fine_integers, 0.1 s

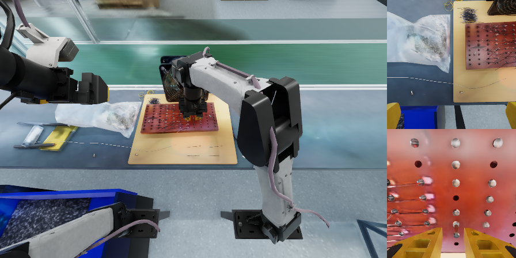R 371 13 76, 2 2 -100, 5 -100 -2, 18. L 277 278 303, 46 -1 -89, 0 -100 1, 94. Camera 45 4 550, 50 1 -87, 1 -100 -1
37125,1305,7565,-31232,-849,-363,1809,27750,27764,30329,30450,18,7504,9400

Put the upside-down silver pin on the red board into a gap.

36909,1091,6881,-31332,-851,-137,1799,27753,27764,30333,30449,17,7508,9400
